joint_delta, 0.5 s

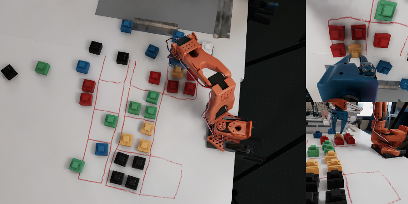R joints 50 11 9 72 53, 137 -163 38, -2 -2 -100, 100 0 -2, 19. Camera 150 212 896, 4 -29 -96, -99 -15 0

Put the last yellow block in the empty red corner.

R490488418601492482
